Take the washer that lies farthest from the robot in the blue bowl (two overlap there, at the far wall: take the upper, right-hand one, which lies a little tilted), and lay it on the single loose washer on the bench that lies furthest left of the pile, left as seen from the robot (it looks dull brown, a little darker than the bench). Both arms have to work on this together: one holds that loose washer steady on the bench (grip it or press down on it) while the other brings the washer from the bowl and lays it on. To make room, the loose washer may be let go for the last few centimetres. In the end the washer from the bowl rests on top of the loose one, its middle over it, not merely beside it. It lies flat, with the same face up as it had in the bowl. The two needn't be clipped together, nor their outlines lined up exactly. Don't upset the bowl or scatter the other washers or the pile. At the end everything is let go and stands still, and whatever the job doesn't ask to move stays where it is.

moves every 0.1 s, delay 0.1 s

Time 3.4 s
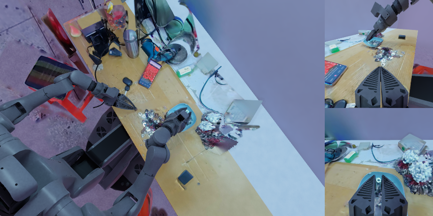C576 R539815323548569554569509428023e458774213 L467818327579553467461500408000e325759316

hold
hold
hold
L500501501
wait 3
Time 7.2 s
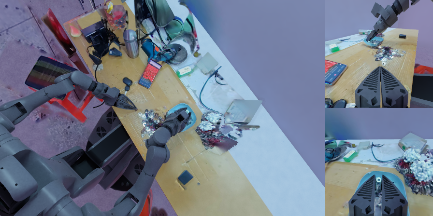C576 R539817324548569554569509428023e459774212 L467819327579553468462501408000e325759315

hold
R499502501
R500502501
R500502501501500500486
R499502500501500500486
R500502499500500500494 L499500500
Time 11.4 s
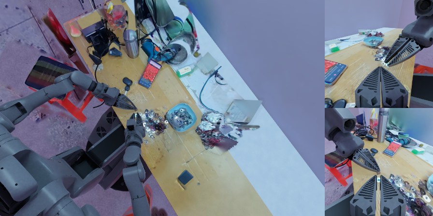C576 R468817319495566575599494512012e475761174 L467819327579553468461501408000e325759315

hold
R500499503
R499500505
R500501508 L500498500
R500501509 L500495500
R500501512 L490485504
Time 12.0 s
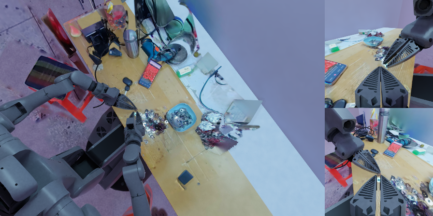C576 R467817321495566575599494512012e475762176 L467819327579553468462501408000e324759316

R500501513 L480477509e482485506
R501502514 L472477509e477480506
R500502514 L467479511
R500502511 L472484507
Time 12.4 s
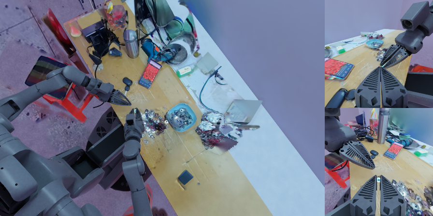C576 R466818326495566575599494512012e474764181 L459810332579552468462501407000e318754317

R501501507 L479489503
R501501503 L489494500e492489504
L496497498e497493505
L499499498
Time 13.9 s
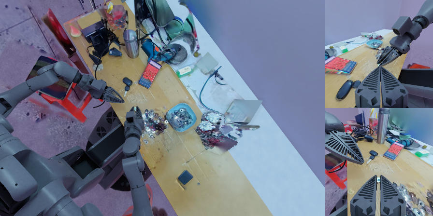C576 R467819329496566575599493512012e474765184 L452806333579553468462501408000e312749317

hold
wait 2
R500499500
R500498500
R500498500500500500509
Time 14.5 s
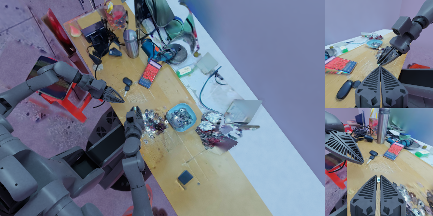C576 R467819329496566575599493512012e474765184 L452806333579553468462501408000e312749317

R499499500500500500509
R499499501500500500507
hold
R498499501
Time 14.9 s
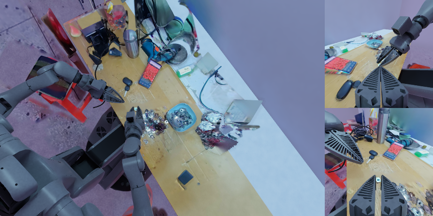C576 R467819328496566575599493512019e474765184 L452806333579553468462501408000e312749317

hold
hold
R499497500
R499495500
R501485496500500500510
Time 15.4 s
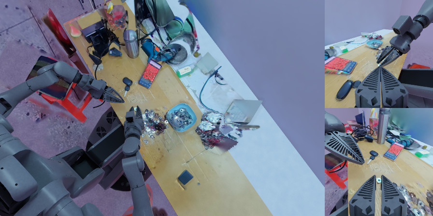C576 R466818328495566575599493512019e474765184 L452806333579553468462501408000e312749317

R502476493501500500510
R502469482500500500518
R501465472499500500514
R500473472499500499507
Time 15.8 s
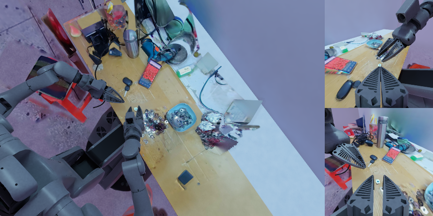C576 R468806325495565576599493512037e476764182 L452806333579553468462501408000e312749317

R498485477
R499495486e506491489
R499501494e507493494
hold
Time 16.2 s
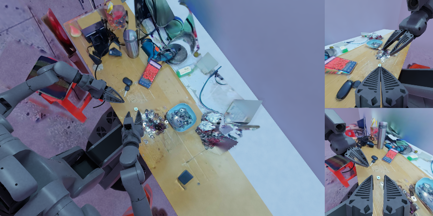C576 R467800317496566575599493512040e477761178 L452806333579553468462501408000e312749317

hold
hold
hold
hold
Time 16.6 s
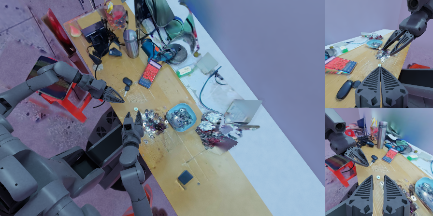C576 R467800317496566575599493512040e478761177 L452806333579553468462501408000e312749317

hold
hold
hold
hold
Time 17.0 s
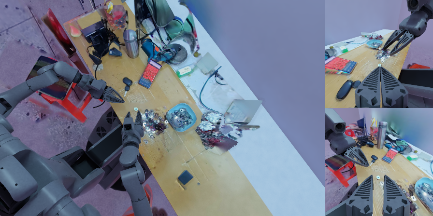C576 R467800317496566575599493512040e478761177 L452806333579553468462501408000e312749317

hold
hold
hold
hold
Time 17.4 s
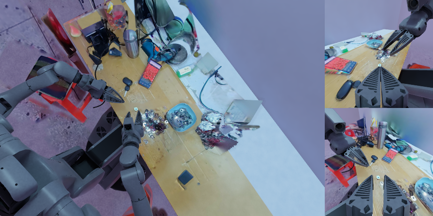C576 R467800317496566575599493512040e478761177 L452806333579553468462501408000e312749317

done
